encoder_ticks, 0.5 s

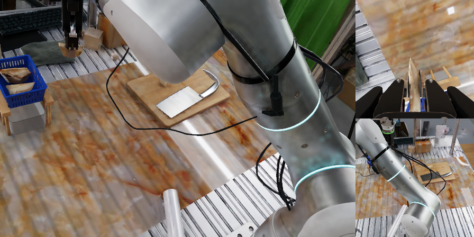R joints 56 -48 -61 69 40 5 111, 728 159 201, 0 0 -100, -94 34 0, 14. Camera -22 478 804, 47 -54 -70, -55 -80 24
2681,1507,1354,2835,2507,2111,3307,14

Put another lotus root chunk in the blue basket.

2725,1478,1414,2730,2497,2084,3245,0
